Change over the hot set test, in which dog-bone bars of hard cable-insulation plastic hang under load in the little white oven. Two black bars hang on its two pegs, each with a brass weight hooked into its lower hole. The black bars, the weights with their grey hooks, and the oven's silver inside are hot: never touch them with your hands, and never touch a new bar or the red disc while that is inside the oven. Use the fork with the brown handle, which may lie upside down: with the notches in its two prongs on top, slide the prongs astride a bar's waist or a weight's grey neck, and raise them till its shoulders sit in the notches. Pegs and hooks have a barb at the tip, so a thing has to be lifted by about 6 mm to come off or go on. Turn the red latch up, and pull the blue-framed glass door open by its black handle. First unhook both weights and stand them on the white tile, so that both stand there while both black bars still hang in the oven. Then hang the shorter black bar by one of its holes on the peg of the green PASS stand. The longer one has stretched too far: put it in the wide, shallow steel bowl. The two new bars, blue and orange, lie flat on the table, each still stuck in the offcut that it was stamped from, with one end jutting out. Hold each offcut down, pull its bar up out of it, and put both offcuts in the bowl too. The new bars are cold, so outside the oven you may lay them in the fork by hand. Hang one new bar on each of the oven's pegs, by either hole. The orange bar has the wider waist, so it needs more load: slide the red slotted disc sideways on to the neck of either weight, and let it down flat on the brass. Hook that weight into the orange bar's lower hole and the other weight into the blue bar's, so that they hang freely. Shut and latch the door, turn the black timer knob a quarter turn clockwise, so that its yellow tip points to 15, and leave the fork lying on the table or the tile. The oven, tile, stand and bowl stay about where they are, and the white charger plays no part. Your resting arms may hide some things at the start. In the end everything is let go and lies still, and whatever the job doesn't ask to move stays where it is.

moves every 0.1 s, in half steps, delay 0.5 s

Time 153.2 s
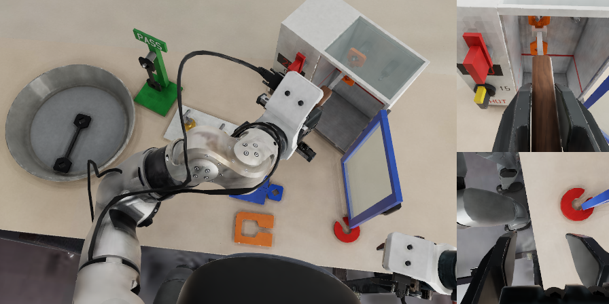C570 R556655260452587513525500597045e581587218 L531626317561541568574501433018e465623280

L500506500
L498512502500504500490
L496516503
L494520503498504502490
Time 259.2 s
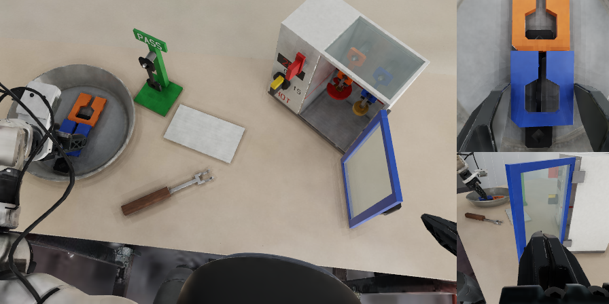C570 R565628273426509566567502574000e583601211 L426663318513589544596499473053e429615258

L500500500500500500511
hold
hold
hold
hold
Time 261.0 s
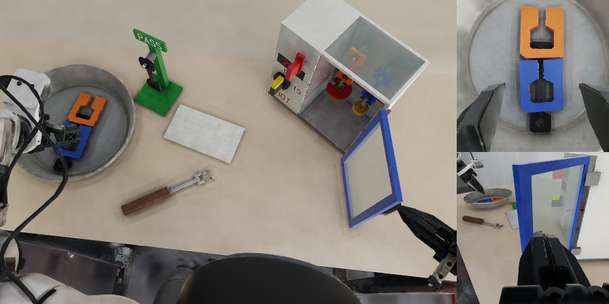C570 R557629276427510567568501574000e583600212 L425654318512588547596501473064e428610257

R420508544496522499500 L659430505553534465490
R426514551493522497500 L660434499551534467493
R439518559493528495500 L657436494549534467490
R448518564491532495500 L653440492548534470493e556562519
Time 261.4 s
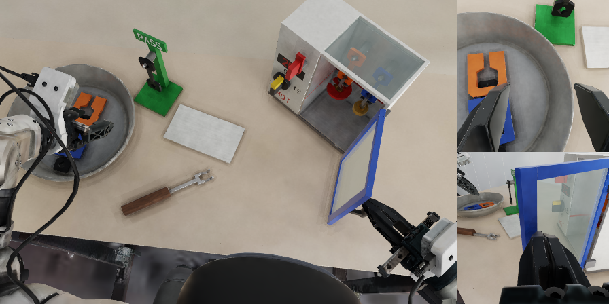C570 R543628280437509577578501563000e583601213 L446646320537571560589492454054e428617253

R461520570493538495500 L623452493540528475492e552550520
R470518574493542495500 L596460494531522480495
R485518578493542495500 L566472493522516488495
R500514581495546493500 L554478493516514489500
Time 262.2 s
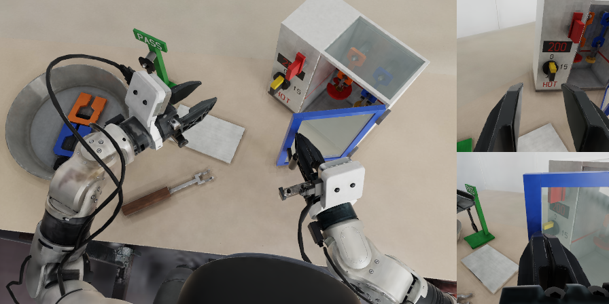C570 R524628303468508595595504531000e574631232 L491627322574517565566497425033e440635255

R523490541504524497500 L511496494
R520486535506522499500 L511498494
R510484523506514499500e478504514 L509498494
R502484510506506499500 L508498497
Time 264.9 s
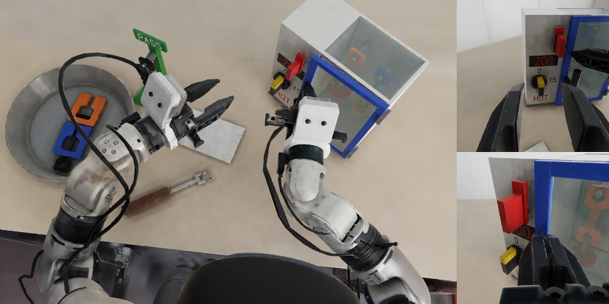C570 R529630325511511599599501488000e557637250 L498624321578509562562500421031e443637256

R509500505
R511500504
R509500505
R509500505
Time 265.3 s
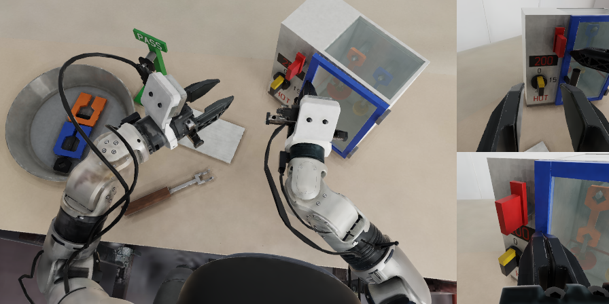C570 R529630326511511599599501489000e557637250 L498624321578509562562500421031e443637256

R500500500500500500500
R500500500
hold
hold
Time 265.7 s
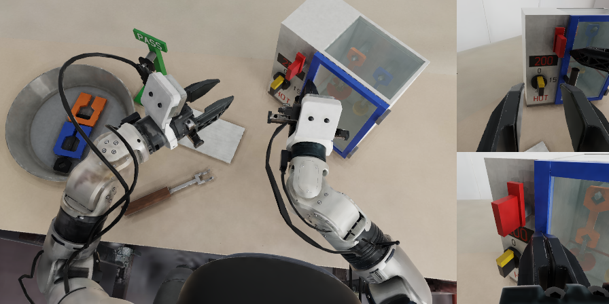C570 R530630326511511599599501489000e557636250 L498624321578509562562500421031e443637256

R498498478 L517502503502498498500
R496494454 L534504506504494497500
R499492435498494498500 L564508509507488495500
R506490430498490498500 L585510510509484494500
R535486421495470493500 L584510506509486494500
R559478415492452491500 L570508504506488497500
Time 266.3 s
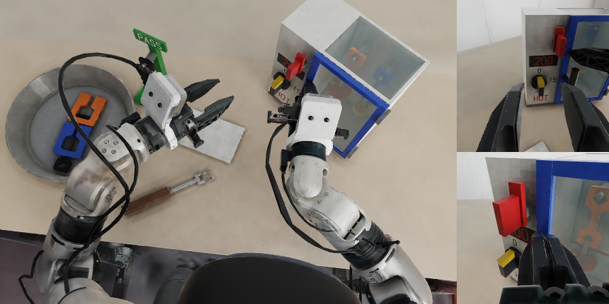C570 R529630326511511599599501489000e558637250 L498624321578509561562500421031e444637257

R571482417490444488500 L545508504502490500500
R560482425491444493500 L537504502502494500500
R579504438490456490500 L520504501
R597518449491464483500 L512502500
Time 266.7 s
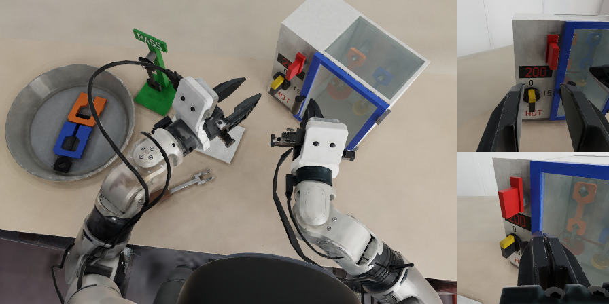C570 R531629316507512599600499493000e564636242 L510625323575503567567499425031e451641258

R617528460493478481500e496448432 L504500499
R626530464496488476500e492478451 L504498497
R610522469497496480534 L504498497
R590518470495500485534 L504498497
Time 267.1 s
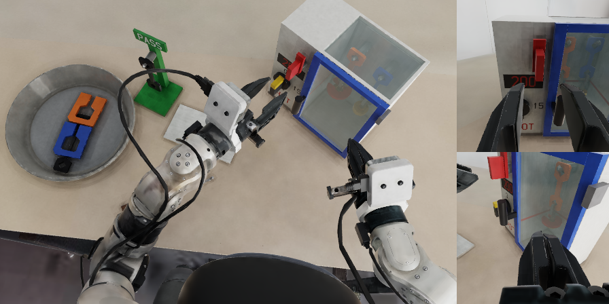C570 R545632300480524595597492523000e581621220 L518626324571501571571499429031e458643259

R563508477496500490540 L504498497
R548506482497502492540 L502498498
R531502489497502496530
R519500493500502498514
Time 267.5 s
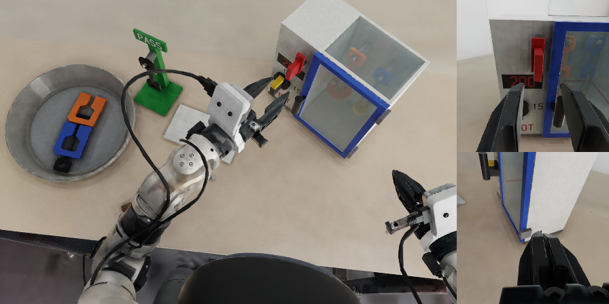C570 R564639292470534589592486536005e582611207 L518626324570501571571500430031e459643259

R514500498
R512502498
R510502498
R510504496
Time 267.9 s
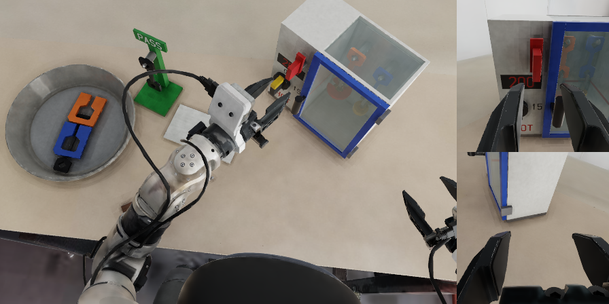C570 R573641288471537588591481538062e581610204 L518626324571501571571500429031e459643260

R508500497
R506500499
hold
hold
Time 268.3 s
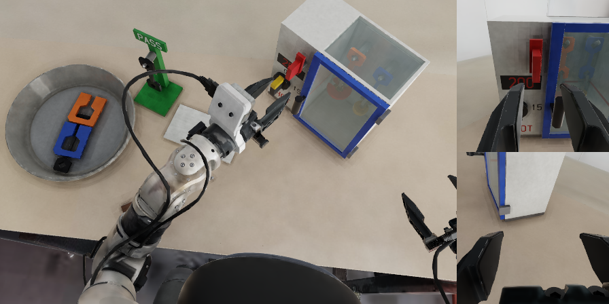C570 R574641288471537588590481538070e581610204 L518626324571500571571500429031e459643260

hold
hold
L508500513
L514498522
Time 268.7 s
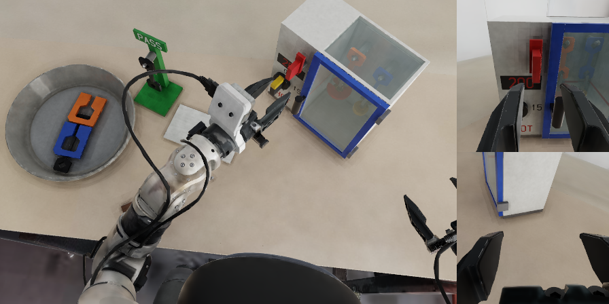C570 R575642287472537588591481537070e581610204 L519626324571500571571500429031e459643260

L517500528
L512502520
L513504516498500502492
L513502514500500502492
L515500514
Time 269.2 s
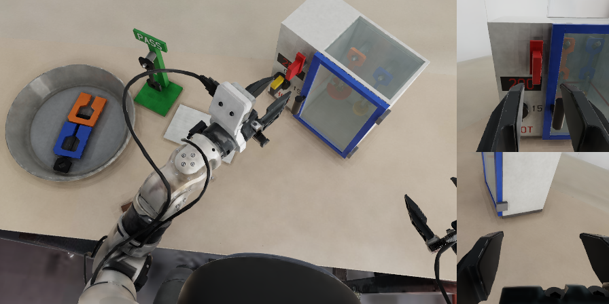C570 R575642287472538588591480537070e581610204 L519626325571500571571500429031e460643260

L513500514
L515498514
L512498512
L507498507
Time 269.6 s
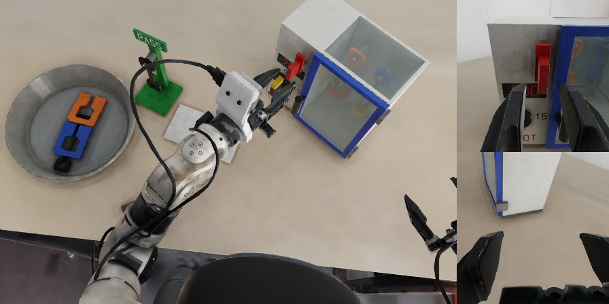C570 R575642287472538588591480537070e581610204 L521626328570501571571500430025e462642263

L505498503
L502496500
L502496502
L502496500
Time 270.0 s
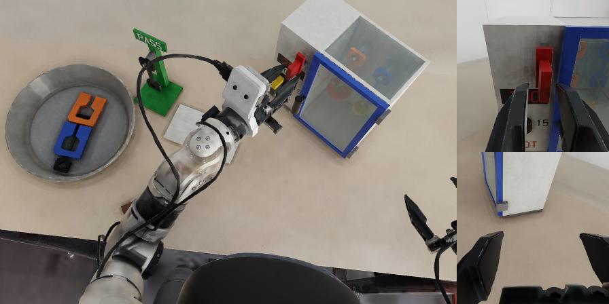C570 R575642287472538588591480537070e581610204 L523626330570501572572501430023e464641264

L502496500
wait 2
L502498500500500500495
L502500500500500500495
L500500500498500500492
L500500500498500500492
L500500500500500500493
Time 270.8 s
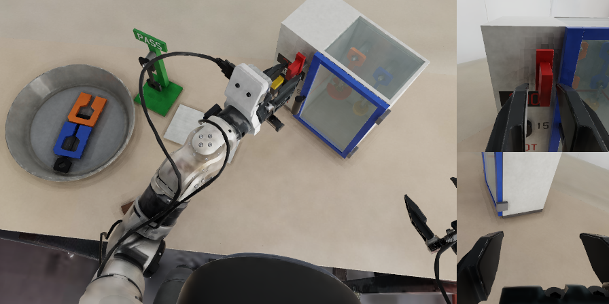C570 R575642287472538588591480537070e581610204 L524626331570501572572501430023e464641265

L498498500500500498494
L498498500500500498495
L498502502500500498495
L498500502500498500495
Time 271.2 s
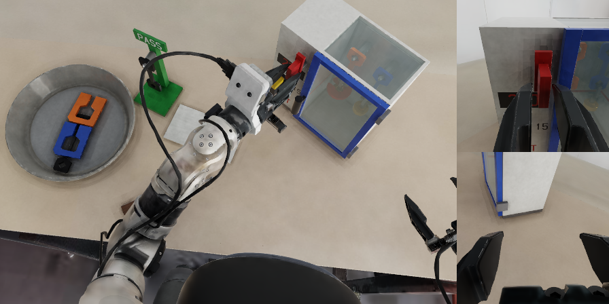C570 R575642287472538588591480537070e581610204 L524626331570501571571501430015e465641265

L498500502500498500495
L498502500525498526506
L500502500551500552500
L502502500571500571500
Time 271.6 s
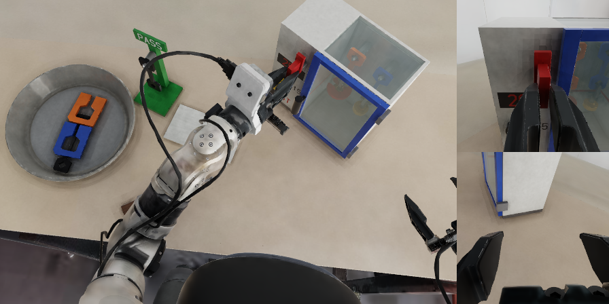C570 R575642287472538588591480537070e581610204 L524626331570501571571501430008e465641265

L500502500576500574500
L500502500576500574500
L500502500576500576500
L498502500576498576500
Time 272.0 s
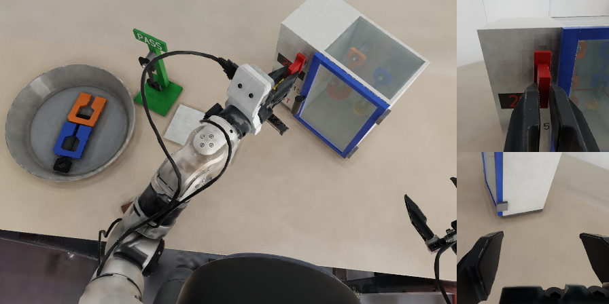C570 R575642287472538588591480537070e581610204 L524626331570501571571511430008e463640266

L498502500576498576500
L498502502576498574500
L498502502576498574500
L498502502551500550500
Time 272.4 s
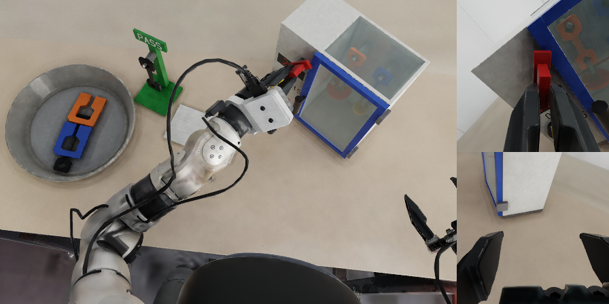C570 R575642287472538588591480537070e581610204 L525625330571501570552567447008e457635270

L496502503524498524500
L496500503507498507500
L496500503
L496500503
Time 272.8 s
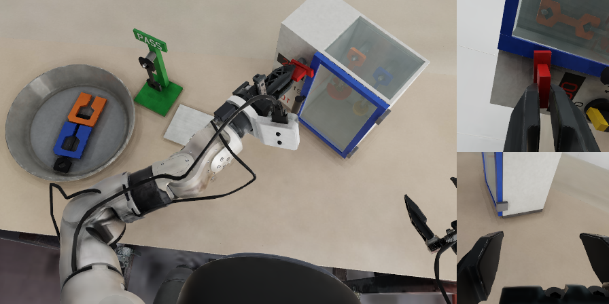C570 R575642287472538588591480537070e581610204 L525625330571502571513598485008e453628273

L496500503
L496500503
L496500503
L496500503502500502514
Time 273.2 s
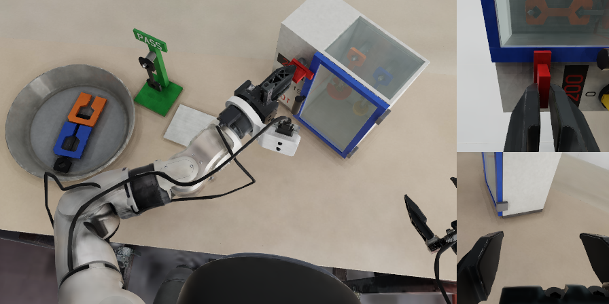C570 R575642287472538588591480537070e581610204 L525626330571501571498600501008e453626275

L496500503502500502505
L495498505
L491496510
L493496507
L495496505
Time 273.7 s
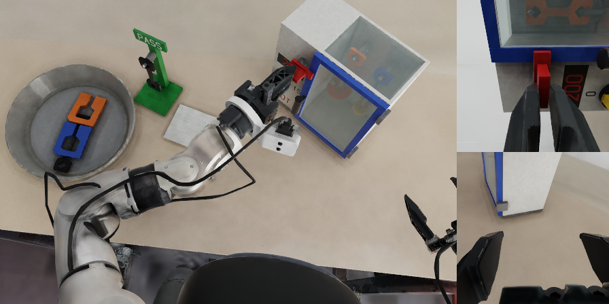C570 R575642287472538588591480537070e581610204 L525626330571501571497600501010e453626275

L496496503
L496496501500498498509
L496498499500500500509
L483498481498500498506
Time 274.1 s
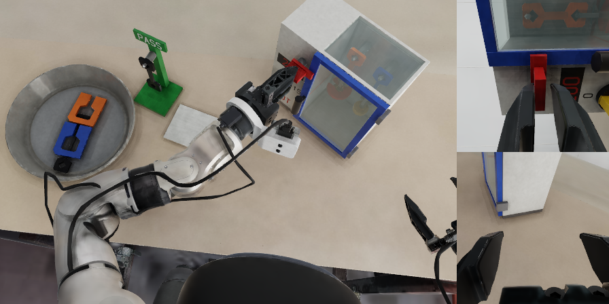C570 R575642287472538588591480537070e581610204 L525626329572502570496600501014e452626275

L470500465
L468502465483502483500
L475500474472502468500
L483506485460502456500
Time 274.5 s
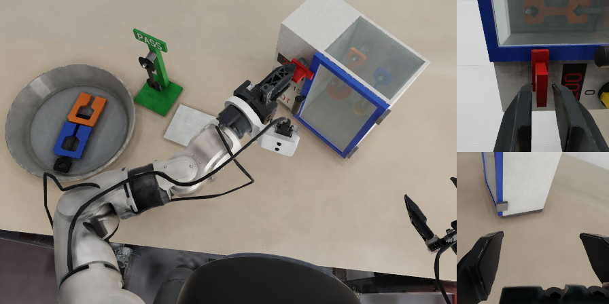C570 R575642287472538588591480537070e581610204 L525626330571501571497600502019e452626274

L484510489455502453500
L488518492455502451500
L493520493455504451500
L496526499455502453505
